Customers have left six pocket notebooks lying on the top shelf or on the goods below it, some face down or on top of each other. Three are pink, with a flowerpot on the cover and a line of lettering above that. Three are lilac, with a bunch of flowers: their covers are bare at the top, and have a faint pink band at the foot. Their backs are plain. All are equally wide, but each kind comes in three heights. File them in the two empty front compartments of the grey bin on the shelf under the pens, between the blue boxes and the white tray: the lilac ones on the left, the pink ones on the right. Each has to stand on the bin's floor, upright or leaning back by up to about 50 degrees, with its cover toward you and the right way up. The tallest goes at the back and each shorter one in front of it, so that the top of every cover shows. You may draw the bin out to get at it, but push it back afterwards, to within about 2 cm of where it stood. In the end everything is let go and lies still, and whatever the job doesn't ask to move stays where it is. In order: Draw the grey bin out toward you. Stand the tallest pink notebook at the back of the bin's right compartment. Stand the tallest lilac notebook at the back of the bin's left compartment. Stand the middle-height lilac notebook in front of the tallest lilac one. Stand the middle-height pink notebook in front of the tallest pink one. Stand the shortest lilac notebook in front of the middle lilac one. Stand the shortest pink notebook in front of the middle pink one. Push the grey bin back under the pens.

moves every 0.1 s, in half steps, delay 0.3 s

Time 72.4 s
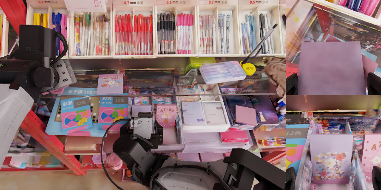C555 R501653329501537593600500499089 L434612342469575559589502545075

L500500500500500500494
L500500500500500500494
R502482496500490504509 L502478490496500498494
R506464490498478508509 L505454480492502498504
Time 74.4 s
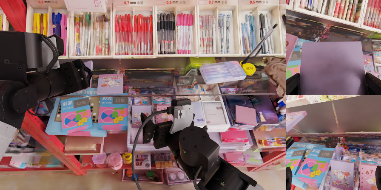C555 R512617321457524587589528536098 L460600335525564573593462502074

R497412480505462518500 L591438491524544463500
R499408480505462520500 L591438487524546463500
R501406478507462520500 L591436487524546463500
R501408478507460520500 L591436489524546463500
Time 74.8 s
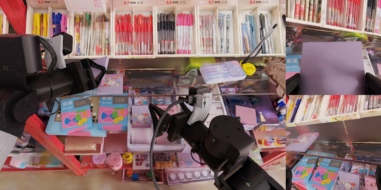C555 R516605320445518582581535546098 L472594334548551571584449480074

R501408478505460520500 L589440488524546463500
R501404480509460518500 L587440486524546463500
R501396478513460519500 L585438484524544463500
R493422480511468513500 L565446489519534471500
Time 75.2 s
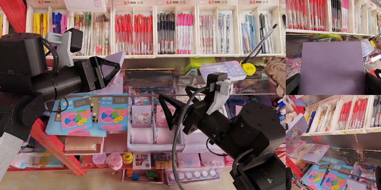C555 R521592319436509576572541556098 L483588332568536564569440460074

R497422482511468513500 L563448489519534473500
R503416484513468513500 L565448487519536471500
R514400491515470515500 L575442484520542469500
R516394493517470515500 L577434480520544467500
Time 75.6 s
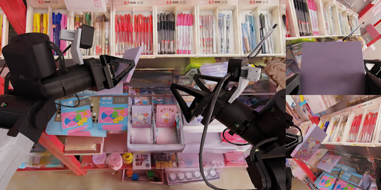C555 R523583318426503568561545565098 L493582331582519554552435445074

R513398489517468513500 L573414480524544465500
R513400489517468513500 L567400475528544465500
R513402489517468511500 L568398471528544465500
R515400485519468511500 L566392467530544463500
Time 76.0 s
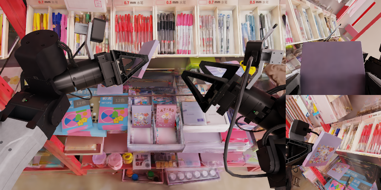C555 R527571320421494561552547572098 L503575329592503539531434432074

R515400483520470509500 L566390463530544463500
R517404483520472509500 L562394463528542463500
R511426487512476509500 L548418470521534471500
R509446488504480508500 L533440478515526477500
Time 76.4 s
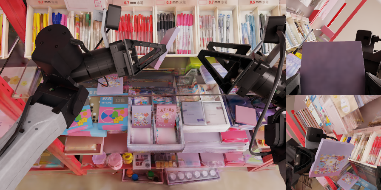C555 R531560322415485551538548579098 L514565327597485518505438422074

R504464490498484506500 L521458483509518484500
R506470496496488506500 L521466489507514488500
R508476502494492506500 L522472493504514490500
R512480509492492506500 L524478497502514490500
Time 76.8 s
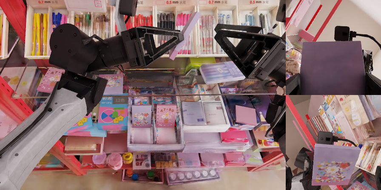C555 R533552322412478542528549583098 L520557325596473503487445418074

R511484511494494506500 L522486501500512492500
R510488508496496504500 L516490501498508496500
R506492504 L512488497498506498500
R506492502 L510486497
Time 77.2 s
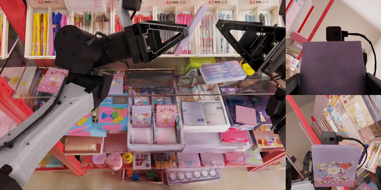C555 R534550323411476539522553582098 L522555325595469498481447417074

R506492506 L510488497
R506494506 L510488499
R506496508 L508494500
R504500506 L506500504
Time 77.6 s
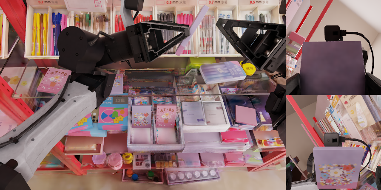C555 R534549323411476538521553582098 L523554324595469497480447417074

R502500504 L504504506
L504504504
hold
hold
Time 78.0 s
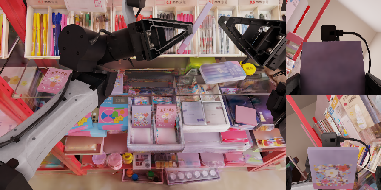C555 R535549323411476539521554582098 L524553324595468495478447418074

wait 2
R494500508496502500500
R485498515492502502500
R477496517494502502500
R470490508
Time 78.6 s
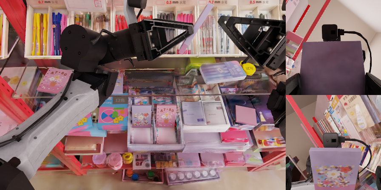C555 R535548324411476539521554582098 L524553324595468495478447418074

R480488505
R490490501
R498490500504504502500
R498492498506502502500
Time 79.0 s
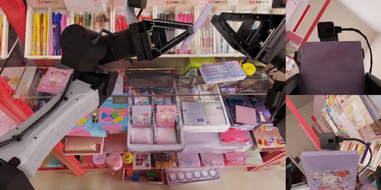C555 R531549326410479539520558579098 L524554324595468495478447418074

R492488502506502502500
R486488505504504502500
R482488507
R484490509
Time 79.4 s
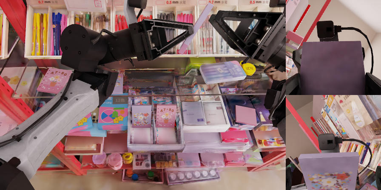C555 R531549327411479539521558579098 L524554324595469495478447418074

R484492507
R484490505504502500500
R486492503
R492492502
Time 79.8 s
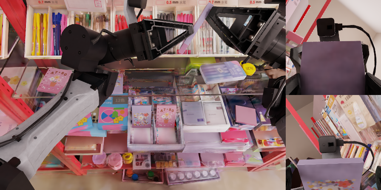C555 R528548328411478540521558579098 L524554324595468496478447418074

R496496502
hold
hold
R498496500
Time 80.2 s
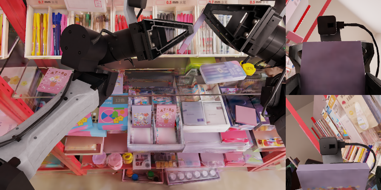C555 R527547328411478539521557579098 L524554324595468496478447418074

hold
hold
hold
R500498498502500500494
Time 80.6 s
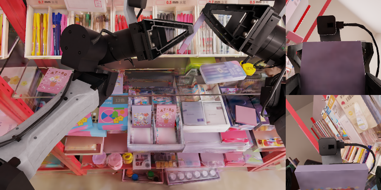C555 R526547328411478540521557579098 L524554324595468496478447418074

R500498498502500500494
R500498498502500500489
R500500498502500500489
R500500498502500500489
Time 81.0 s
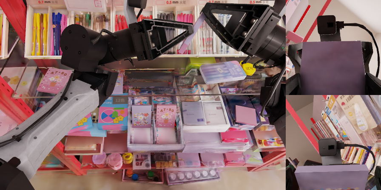C555 R526547328411477540521557579093 L524554324595468496478447418074

R500500498500500500489
R500500500500500500489
R500502500500500500489
R500502500500500500489
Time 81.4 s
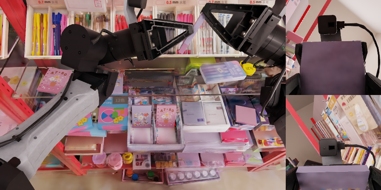C555 R526546328411477540521556580077 L524554324595468496478447418074

R500502500500500500494
R500502500500500500494
R500502500500500500494 L498500500500500500525
R500502500500500500504 L498500500500500500525
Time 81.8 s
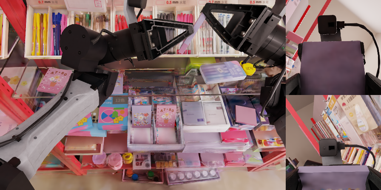C555 R526546328411477540521556580074 L524554324595468496478447418074

L500500500500500500515
hold
hold
hold
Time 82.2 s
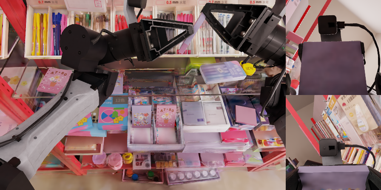C555 R526546328411477540521556580074 L524553324595468496478447418098

L476516503498500502500
L450534505496498506500
L442546505494500508500
R492532502494510494500 L438552507489496513500
R486560501493518490500 L444548499489494517500
R482580501489526485500 L448546495487490521500
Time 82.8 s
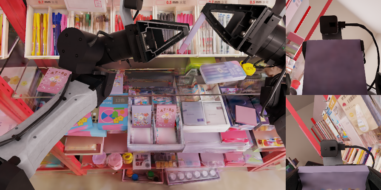C555 R526546328411477540521556580074 L519557327595469499481445419098

R484590505491532482500 L446546493489486525500
R487600513491538478500 L444554497489482527500
R491600520489538477500 L450560499487482527500
R491602520489538473500 L450568503487480529500
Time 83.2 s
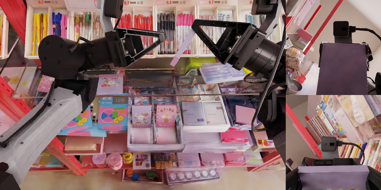C555 R523555325414482547530556577074 L510561327597476506490440420098

R493602516493540472500 L448572503484480531500
R493590512495536474500 L450572501487482529500
R498588508497536474500 L448564499489480529500
R498584510499540472500 L446556497493478530500
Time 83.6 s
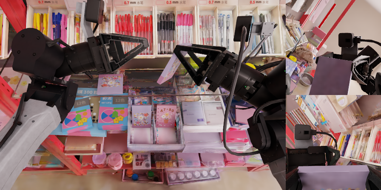C555 R519569326421494561548555568074 L501565327597487519508439421098

R500576508499536476500 L448544497495480528500
R498574504499534476500 L446538495499478528500
R498572502501536476500 L442540493498476530500
R496562500501532478500 L448544491497480528500
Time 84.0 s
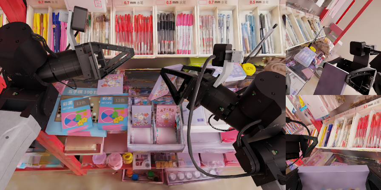C555 R515584324430506571564550559074 L492571328595501532526438426098

R492562500503530478500 L444546491497478530500
R492560504505534480500 L440548491496478532500
R496546504505528484500 L450542492497482526500
R492544504505528486500 L446540489497480528500
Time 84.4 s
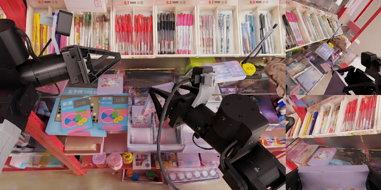C555 R511597322441515579576542549074 L484575328588513545544443430098

R494542510505532486500 L442542489497478530500
R494534508503526488500 L450532490499482526500
R494540510499528486500 L444536489499480528500
R497538514499532488500 L436540491498478532500
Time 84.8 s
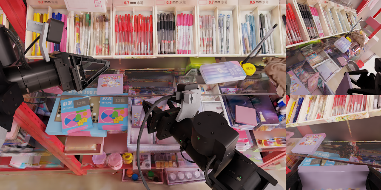C555 R508608320452523585586533540074 L474581329579526556561450438098

R491542516497536484500 L422542492496472536500
R487542515495534482500 L420542492496472538500
R491538520495536484500 L424550490494474536500
R491528520497536486500 L426560490492474534500
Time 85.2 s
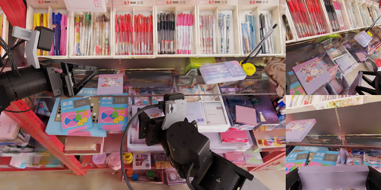C555 R506617320463530588592524530074 L466586329567537564574458447098

R493508518500528494500 L446552491493482524500
R491514518500528494500 L444554491491480524500
R489520517498530494500 L440552495491478526500
R487514515498524496500 L452542496493482520500
